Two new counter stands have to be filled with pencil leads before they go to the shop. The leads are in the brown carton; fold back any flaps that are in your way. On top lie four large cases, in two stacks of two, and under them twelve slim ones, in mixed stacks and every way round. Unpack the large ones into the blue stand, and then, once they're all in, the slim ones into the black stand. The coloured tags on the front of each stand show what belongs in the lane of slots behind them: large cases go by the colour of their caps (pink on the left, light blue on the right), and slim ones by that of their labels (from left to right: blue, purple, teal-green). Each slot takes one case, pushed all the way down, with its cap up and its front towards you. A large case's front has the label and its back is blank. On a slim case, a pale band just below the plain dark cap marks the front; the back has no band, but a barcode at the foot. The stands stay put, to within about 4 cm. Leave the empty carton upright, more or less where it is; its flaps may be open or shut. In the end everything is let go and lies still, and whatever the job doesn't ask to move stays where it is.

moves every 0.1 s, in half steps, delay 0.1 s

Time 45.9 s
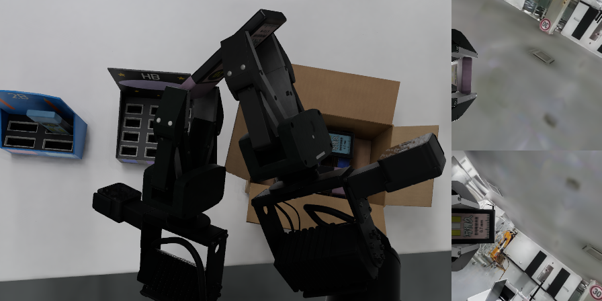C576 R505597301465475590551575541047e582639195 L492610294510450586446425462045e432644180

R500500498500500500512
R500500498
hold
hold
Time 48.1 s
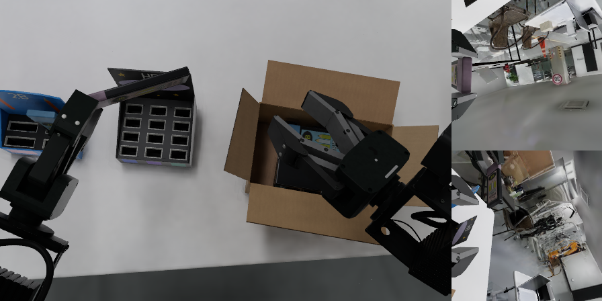C576 R519623291430521568571533563055e620613194 L460621293545497589524404484045e384605178

R519530506500484470500 L450514500492504537490
R521530509500484470500 L452512500492504537490
R521532509498486468500 L452512500492506537490
R521530509498486468500 L449510502494506537490
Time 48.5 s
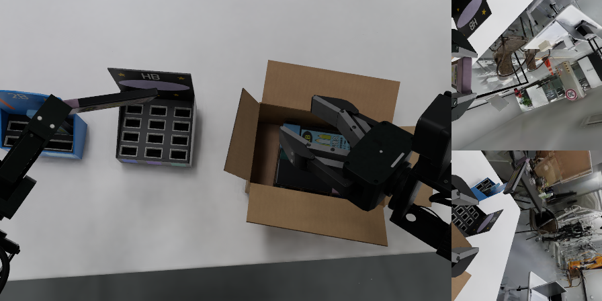C576 R522631291429538559568518571055e622607199 L450624293547516587549414490045e377589177

R519528506500484470500 L445512504491504539490
R521530509500484470500 L447512502491504539490
R519532506498484470500 L447508502494504537490
R517530506498484470500 L447510502494504537490
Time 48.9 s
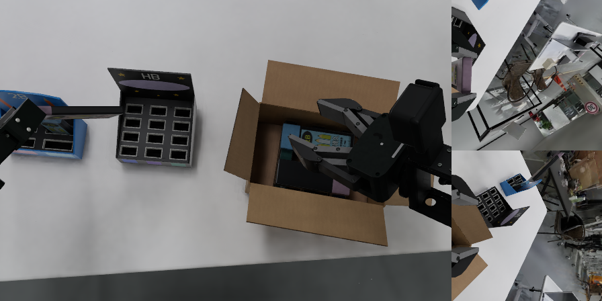C576 R526638292433555549561505579055e622602204 L440628292542535584571430493045e375575177

R517528508498484470500 L445510504494504537490
R517530508498484470500 L445510504492504537490
R515530506500484470500 L445510504492502537490
R516530504498484470500 L445508506494504537490
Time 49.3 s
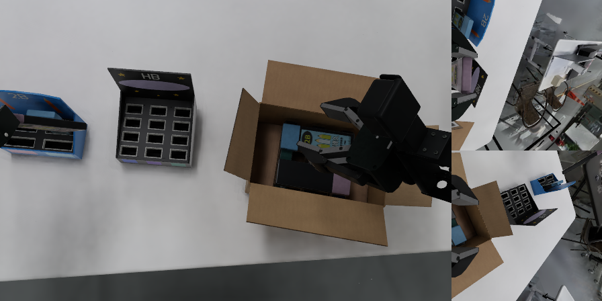C576 R530645292442570541551493586055e619599211 L429631292533551579587452495045e375568177

R516530504498484470500 L445510504494504537490
R517530508498484470500 L445508506494502537490
R517532506498484470500 L447510504492504537490
R517530506498484470500 L447510504492504535490
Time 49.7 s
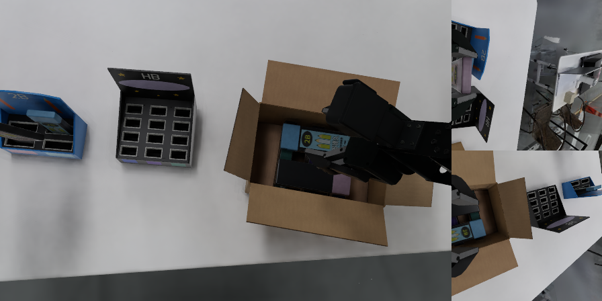C576 R534652293454583533538485591055e615595218 L418634292519564574597478493045e375567177

R516532504498484470500 L451518504492504533490
R518532504498484470500 L457526507494504530490
R516532504497486473500 L475546511496500516490
R513532508498490480500 L488562513499498506490
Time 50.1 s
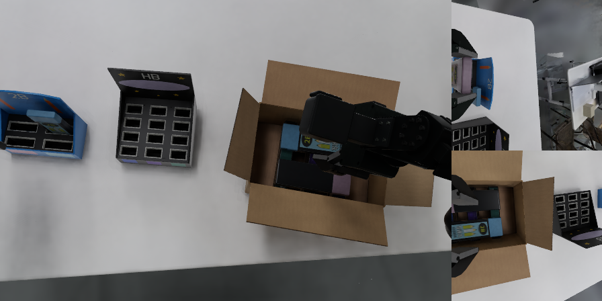C576 R537659293469591526523480595055e611592223 L410640293507570571600499491045e375574178

R511530507500492484500e482504514 L497564510500500502490
R505532507499494490500 L497556506
R502534504 L501546506
R503530504 L501538506
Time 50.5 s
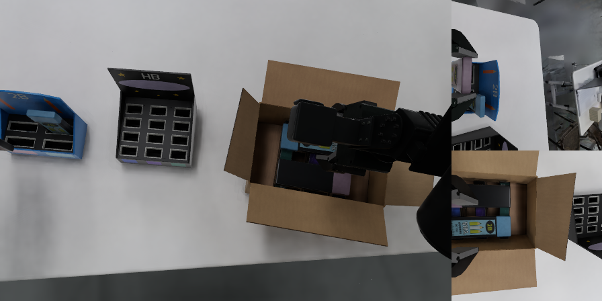C576 R538666294475594525517479596055e608593225 L409651295506570571600500491045e377586179

R503524504 L502530504
R502520504 L500524504
R500516504500500498500 L500520502
R500514504 L500520502
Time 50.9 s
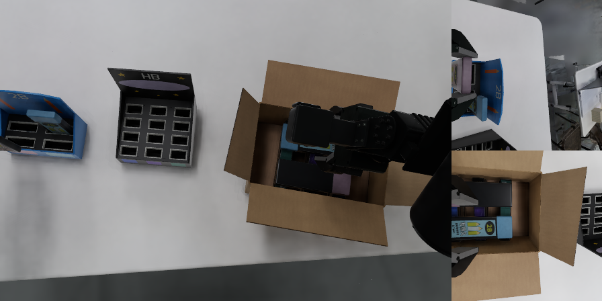C576 R539670295476594525517479596055e607594225 L409656295506570571600500491045e378591180

R500514502 L500518502
R502514502 L502518502
R502512504 L502516504
R502508504 L500512502
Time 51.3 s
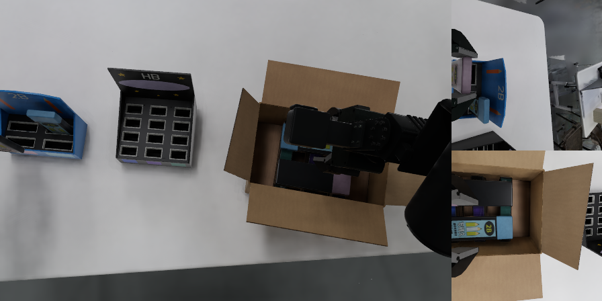C576 R539672295476594525517479596055e607595226 L410659296506570571600500491045e379593180

R502504502 L500506500
hold
hold
hold
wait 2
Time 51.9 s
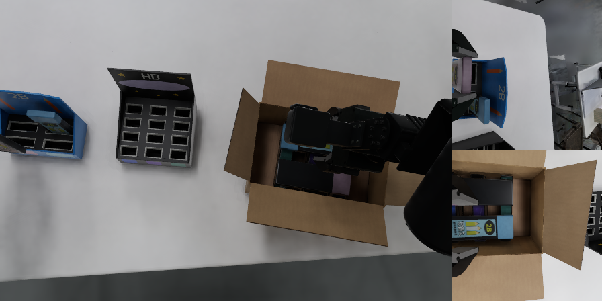C576 R539672296476594525517479596055e606595226 L410660296506570571600500491045e379594181

hold
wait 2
R502506500 L499502506
R506510501500498498500 L501502512
R508512501 L502502514
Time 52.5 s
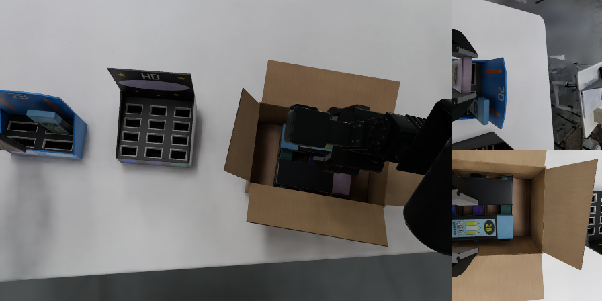C576 R540673296476594525516479596055e606596226 L409660297506570571600500491045e379595181

R508510501 L502500514
R508510503502500500500 L500500514
R508512501 L500500514
R512512501 L500502514
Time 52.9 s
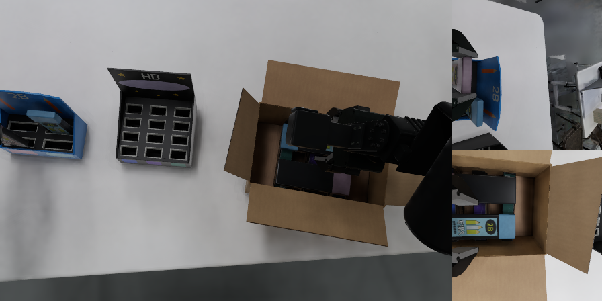C576 R541676296476594525516478596055e607596225 L410660300506570571600499491045e381598183

R512512501 L500502514498498500490
R512512501502500498500 L501502512
R510512501 L502500514
R510512501 L500502514
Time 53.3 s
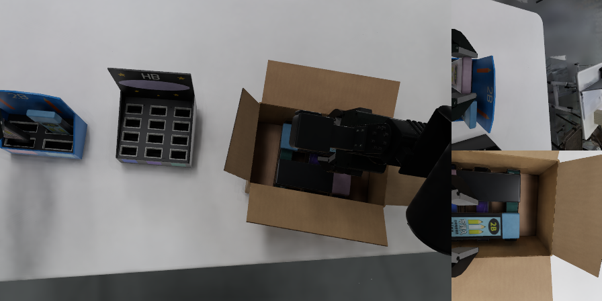C576 R542678297477594526515477596055e607597224 L410661303506571570600499492045e383600186

R510512501 L500500514
R512512501 L500502514
R512512501502500500500 L501502512
R512512503 L501504510
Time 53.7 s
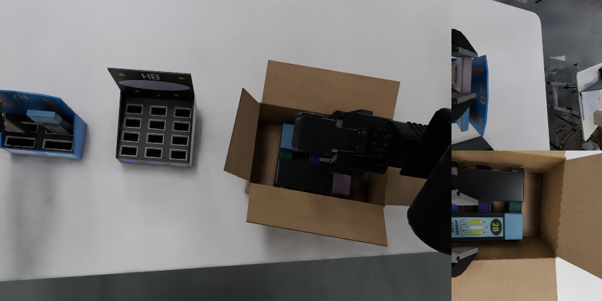C576 R543680297476593527515476596055e607598224 L410661306506571570600499492045e384602188

R510514501 L501506510
R508512503 L501510508
R506512503 L501510506
R502512502 L500512504
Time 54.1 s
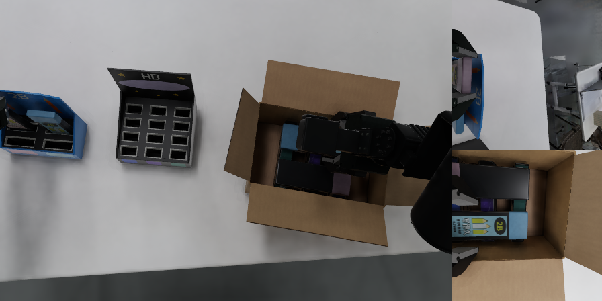C576 R545682298476593527515476596055e607599223 L410663308506571571600499492045e385604190

R502514502 L500514502
R502512502 L500514500
R502512502 L502514500
R500514504 L500516498
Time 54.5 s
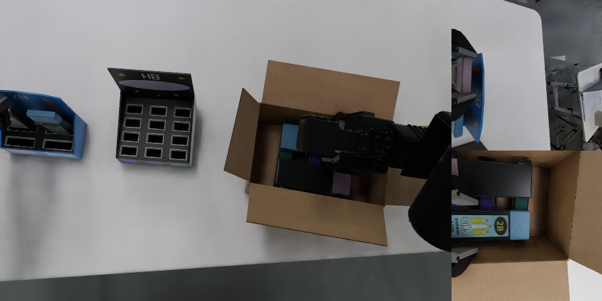C576 R545685298476593527515476596055e607600223 L410665308506570571600499492045e386605190

R500514502 L500518498
R502512502 L500518498
R502512502496500500500 L500518498
R502512502 L500516498
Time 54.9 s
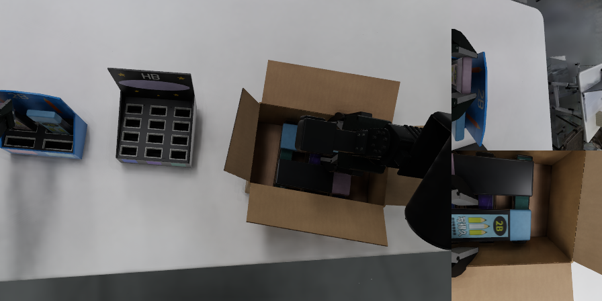C576 R545688299477594526515477596055e605601224 L410668308506571571600499492045e387606190

R500506502490500501500 L500516498
R500504500481500504500 L500516498
R499502506481500504500 L500516498
R501500506492500501477 L500510498500498500514
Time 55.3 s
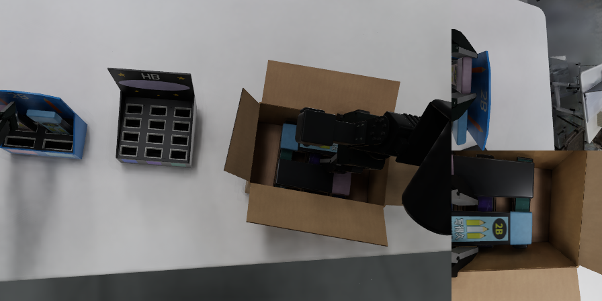C576 R545690298475596516515488598055e603601226 L410671308506571571600499492045e387607190

R500498504498500500477 L500506498500498500507
R500500500500500500485 L500500500500500500505
R500500500500500500487 L500500500
R500500500500500500487
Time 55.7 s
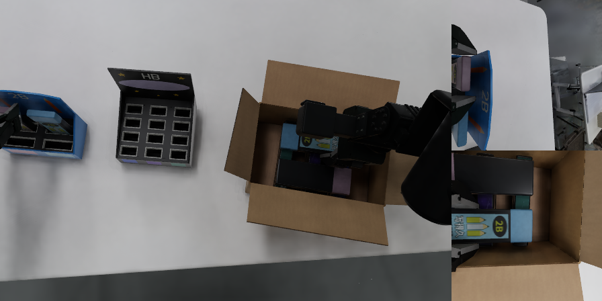C576 R545689299475596515515488598046e602600227 L410671308506570571600499493053e387607190

R500500498500500500487
hold
R499472492 L497470488
R498442486 L497438477
R496410485 L499414478
R494392483 L505414474500500498500
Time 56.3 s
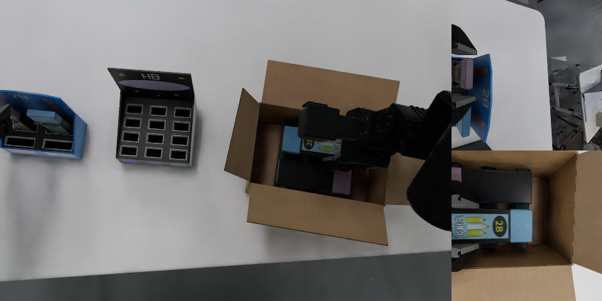C576 R545680295475596514515490598046e605596226 L410662304506571570600499493053e384602188

R489394489506500503490 L526428485497496492507
R484402496510502503490 L542442499494492485507
R475432509517504506490 L561458513492492479505
R465456524525506507490 L566466522491492477500
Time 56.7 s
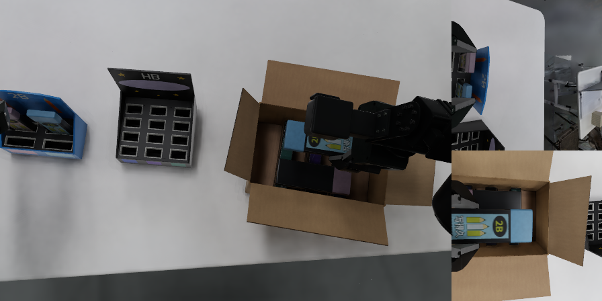C576 R542662294474594521517483597046e610591225 L418650303510574567599488498059e383599189

R474480515519506506490 L550480518494492481500
R466484516519506508490e495530493 L548480518494492481500
R463482526525508509490 L560482517488490478500
R464488518521506507490 L550482516492494483500
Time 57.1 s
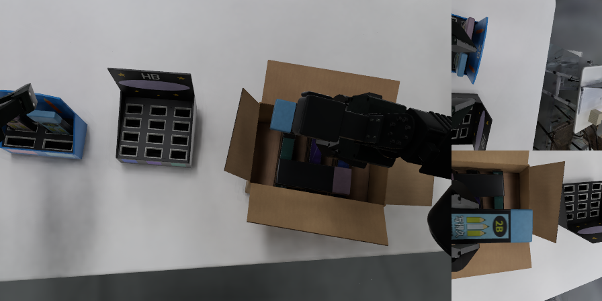C576 R536658299471587539524467592046e609595223 L430646306517576563596473507059e388604196

R466488516521506507490 L550482516494494481500
R461484524525508509490 L558480517490490479500
R468488518519506508490 L551484514492492483500
R468488518519506506490 L548484516492492481500
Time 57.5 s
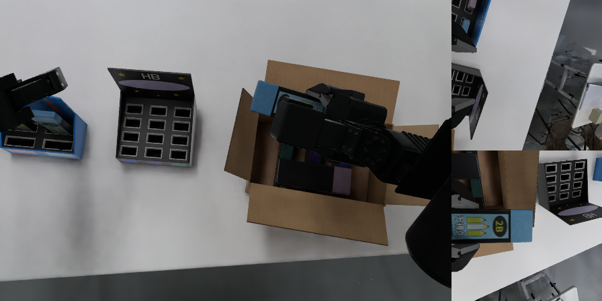C576 R529657303469579553530455584046e607601222 L441643309524577559591461513059e394608203

R460482528527508509490 L558482517491490477500
R464486518521504509490 L553484514492494483500
R466490516519504506490 L551484514492494483500
R463482526527508509490 L560480519490490479500
